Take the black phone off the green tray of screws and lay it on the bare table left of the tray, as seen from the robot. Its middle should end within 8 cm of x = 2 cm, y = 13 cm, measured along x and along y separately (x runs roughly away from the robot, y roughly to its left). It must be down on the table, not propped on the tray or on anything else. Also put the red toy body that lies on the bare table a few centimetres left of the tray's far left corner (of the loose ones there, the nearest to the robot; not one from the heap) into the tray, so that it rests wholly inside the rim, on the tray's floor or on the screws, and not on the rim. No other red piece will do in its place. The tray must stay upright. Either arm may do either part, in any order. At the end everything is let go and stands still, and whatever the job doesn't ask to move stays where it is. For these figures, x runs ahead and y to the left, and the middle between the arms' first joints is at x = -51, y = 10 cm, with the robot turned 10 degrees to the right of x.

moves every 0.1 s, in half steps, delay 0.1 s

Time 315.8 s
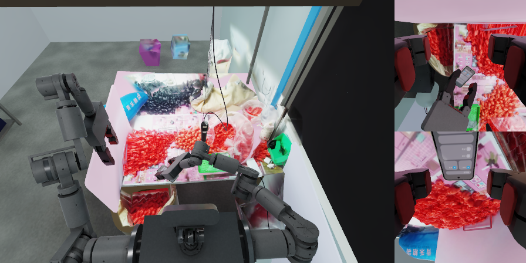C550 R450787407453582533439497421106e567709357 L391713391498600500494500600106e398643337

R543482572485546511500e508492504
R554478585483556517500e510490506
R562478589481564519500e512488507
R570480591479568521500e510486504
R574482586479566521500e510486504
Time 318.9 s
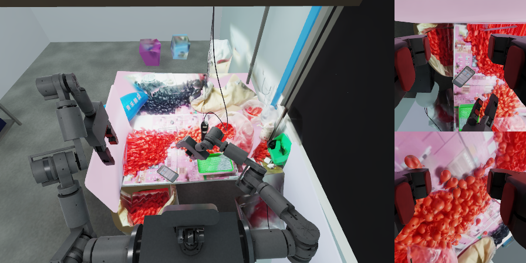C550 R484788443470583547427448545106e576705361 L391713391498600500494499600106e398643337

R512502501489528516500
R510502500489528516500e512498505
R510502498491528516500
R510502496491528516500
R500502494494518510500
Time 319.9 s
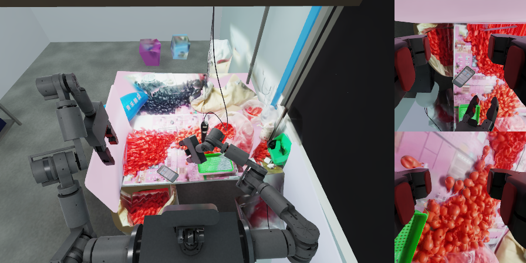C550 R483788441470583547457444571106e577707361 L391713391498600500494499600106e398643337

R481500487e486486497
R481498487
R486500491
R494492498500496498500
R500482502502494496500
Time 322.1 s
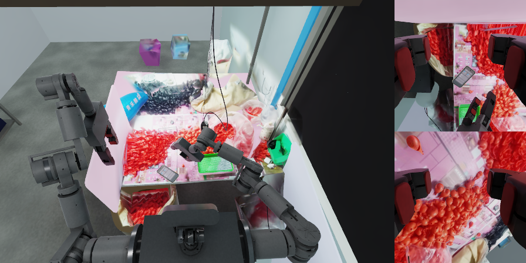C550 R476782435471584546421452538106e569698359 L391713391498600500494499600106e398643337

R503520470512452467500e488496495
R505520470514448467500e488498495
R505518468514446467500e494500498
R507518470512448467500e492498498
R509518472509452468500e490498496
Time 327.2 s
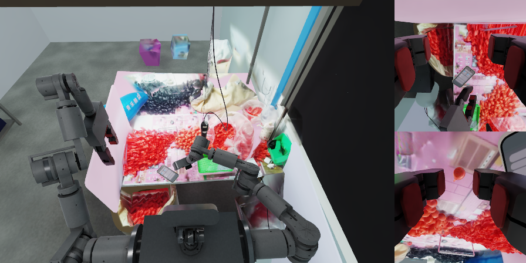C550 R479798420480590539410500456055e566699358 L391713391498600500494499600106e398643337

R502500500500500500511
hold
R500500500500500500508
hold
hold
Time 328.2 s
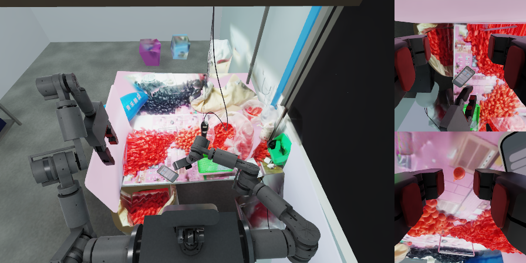C550 R479798420480590539410500456053e566699358 L391713391498600500494499600106e398643337

R500500500500500500511
hold
hold
R500500500500500500511
hold
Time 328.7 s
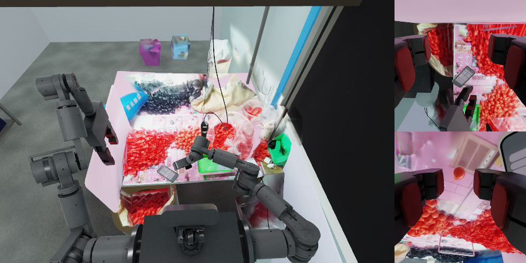C550 R479798420480590539410500456055e566699358 L391713391498600500494499600106e398643337

R500500500500500500510
hold
hold
R500500500500500500515
hold
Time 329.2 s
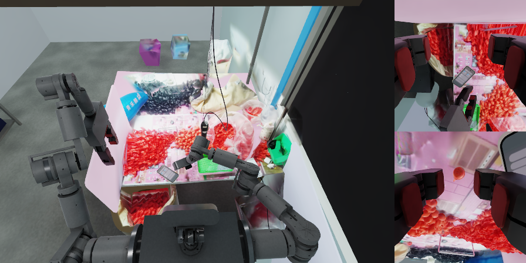C550 R479798420480590539410499456056e566699358 L391713391498600500494499600106e398643337

R500500500500500500509
hold
hold
R500500500500500500515
hold
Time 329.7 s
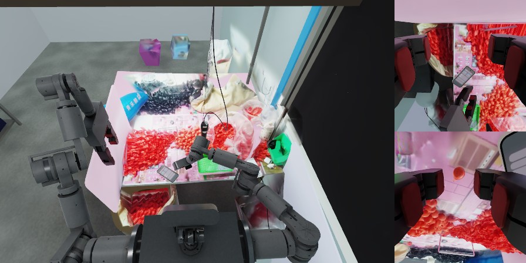C550 R479798420480590539410499456058e566699358 L391713391498600500494499600106e398643337

R500500500500500500506
R500500500500500500505
hold
R500500500500500500511
hold
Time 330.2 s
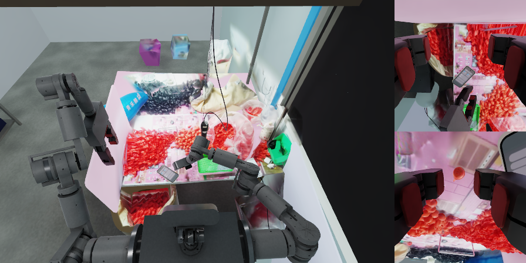C550 R479798420480590539410499456060e566699358 L391713391498600500494499600106e398643337

R500500500500500500506
R500500500500500500508
hold
R500500500500500500513
hold
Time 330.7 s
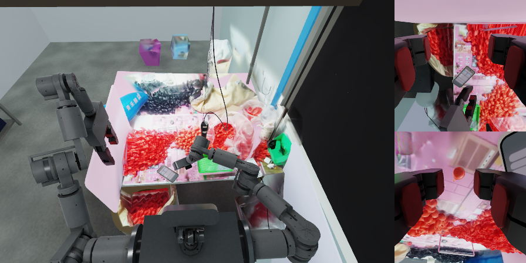C550 R479798420480590539410499456061e566699358 L391713391498600500494499600106e398643337

hold
R500500500500500500511
hold
R500500500500500500514
hold
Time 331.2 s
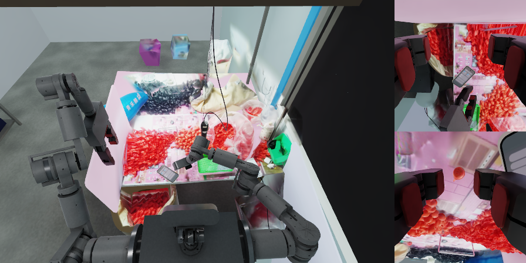C550 R479798420480590539410499456059e566699358 L391713391498600500494499600106e398643337

R500500500500500500507
R500500500500500500508
hold
R500500500500500500513
hold
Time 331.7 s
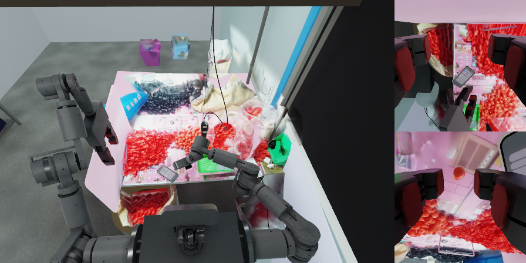C550 R479798420480590539410499456061e566699358 L391713391498600500494499600106e398643337

R500500500500500500505
R500500500500500500511
hold
R500500500500500500514
hold
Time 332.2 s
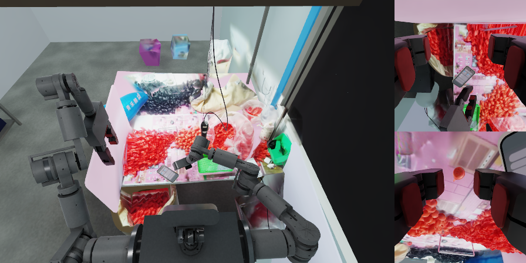C550 R479798420480590539410499456061e566699358 L391713391498600500494499600106e398643337

hold
R498502502500500500460
R498506502500500500460
R500506502500500500492
R500504500500500500493
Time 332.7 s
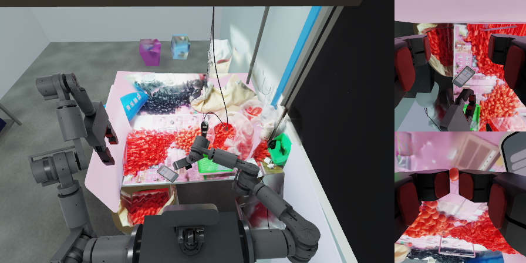C550 R479798421480590539410499456004e566700358 L391713391498600500494499600106e398643337

R500502500
hold
R500490500
R500476498
R502472498500498500498
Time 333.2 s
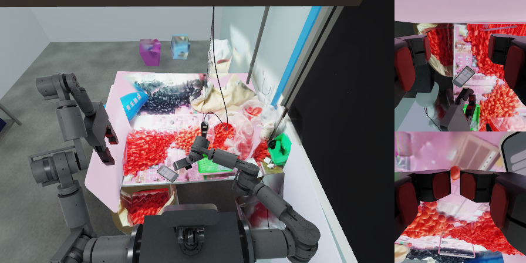C550 R480798421481590539410500456003e566700358 L391713391498600500494499600106e398643337

R502472498e504514500
R498476496500496500498e500518498
R502476498
R502474498
R502472498502498500498
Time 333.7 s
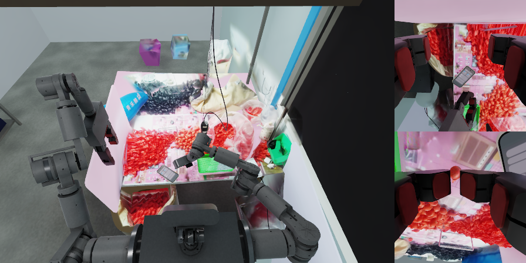C550 R480791420480590538411500454003e566700358 L391713391498600500494499600106e398643337

R502470498e504506502
R502476498500498500498e502508500
R502488502
hold
hold
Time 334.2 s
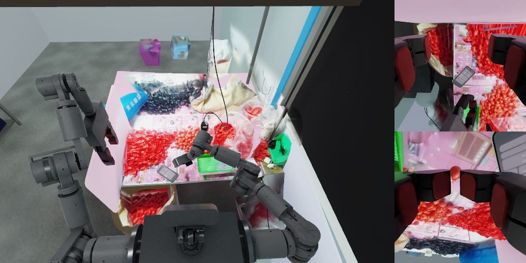C550 R479785419479590539412500452003e567699358 L391713391498600500494499600106e398643337

hold
R512498503e514504505
R545496512498504502498e539510516
R591496524496512502498e575516526
R631494530496516500498e601516529
R655490525496518500498e619516526
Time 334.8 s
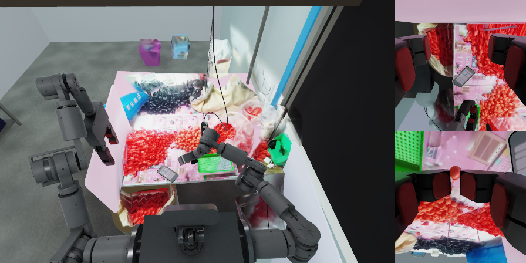C550 R492784423480590539410498456003e577700361 L391713391498600500494499600106e398643337

R663488518498516498498e625516518
R656488509500514498498e616512507
R628490500500512498498e594506500
R582494498500508498498e558500499
R536498500e522500499
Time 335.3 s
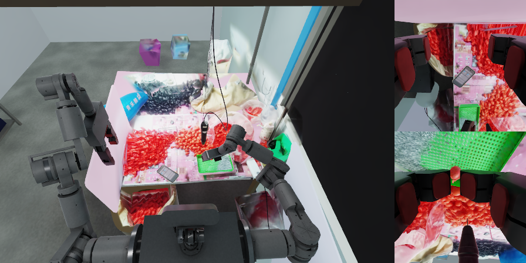C550 R529781426486591540405500468003e604703364 L391713391498600500494499600106e398643337

R506500498
hold
hold
hold
R500522502e500512498
R500566502e504538494
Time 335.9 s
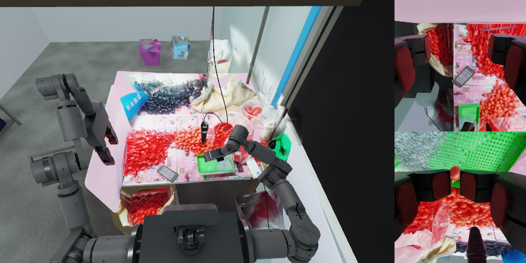C550 R531781425486591540405500469003e607704364 L391713391498600500494499600106e398643337

R500578498e504546492
R502544498e500524496
R500510500
hold
hold
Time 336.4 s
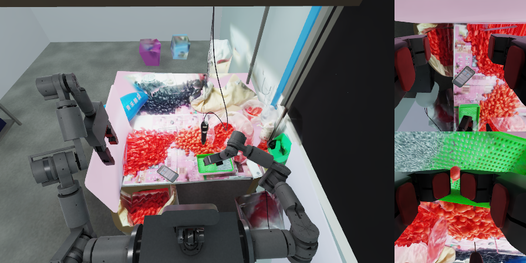C550 R531793425487591539405500469003e607710363 L391713391498600500494499600106e398643337

hold
R500500500500500500540
R500500500500500500540
R500500500500500500540
R500500500500500500540
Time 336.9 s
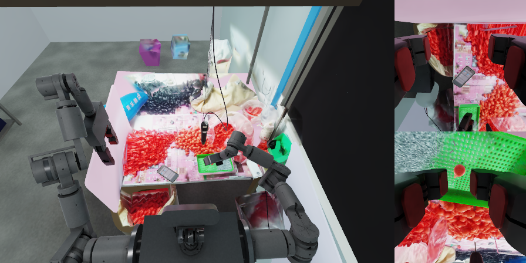C550 R531793425487591539405500469053e607710363 L391713391498600500494499600106e398643337

R500500500500500500540
R500500500500500500527
R500500500500500500512
hold
hold
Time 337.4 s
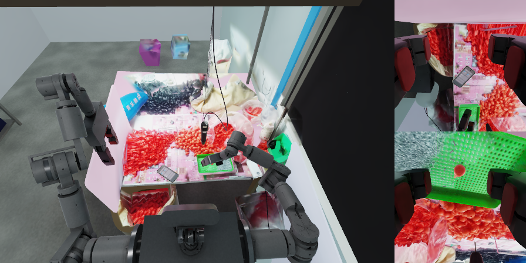C550 R531793425487591539405500469106e607710363 L391713391498600500494499600106e398643337

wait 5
R502488496
R502478492
R500472492e486512497
R504474490e484518497
R504474490
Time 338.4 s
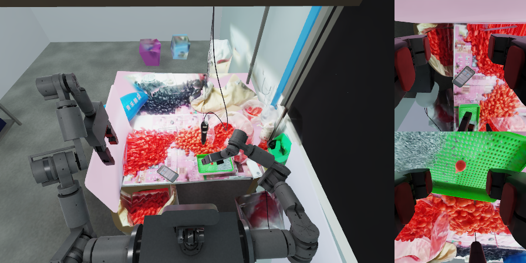C550 R531787424486591540405499469106e607710363 L391713391498600500494499600106e398643337

R502474490
R502474490
R502484494e488506499
R502484494e486508499
R502478492
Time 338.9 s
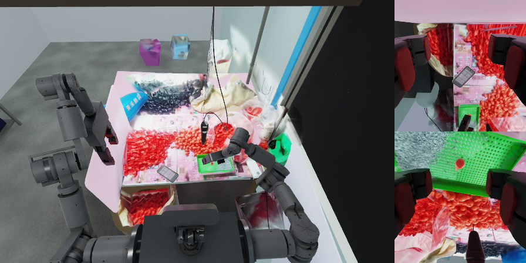C550 R532782422486591540405499469106e606710363 L391713391498600500494499600106e398643337

R502472492
R502472492
R502472490
R504472490
R502472490
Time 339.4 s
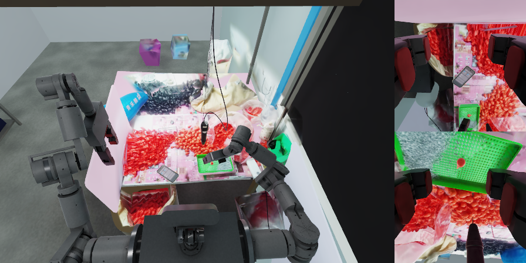C550 R533775420487591540405500469106e605708364 L391713391498600500494499600106e398643337

R502484494
R500496498
Re492506500
hold
hold
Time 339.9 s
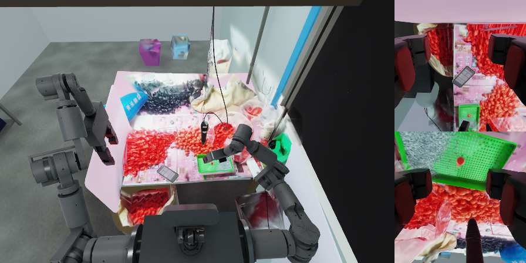C550 R533772419486591540405499469106e604706364 L391713391498600500494499600106e398643337

hold
hold
hold
hold
hold
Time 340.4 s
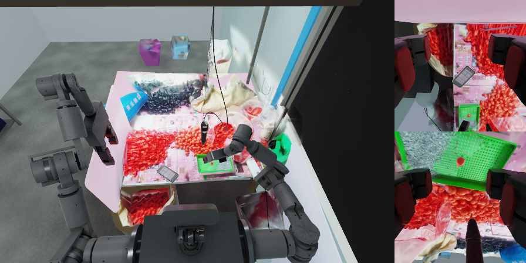C550 R533772419486591540405499469106e604707364 L391713391498600500494499600106e398643337

hold
hold
hold
hold
hold
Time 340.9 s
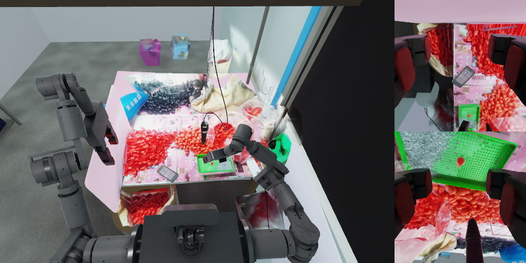C550 R533772419486591540405499469106e604707364 L391713391498600500494499600106e398643337

hold
hold
hold
hold
hold
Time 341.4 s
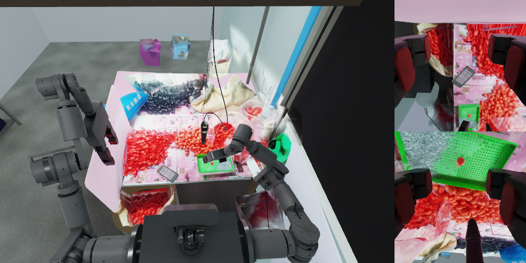C550 R533772419486591540405499469106e604707364 L391713391498600500494499600106e398643337

done
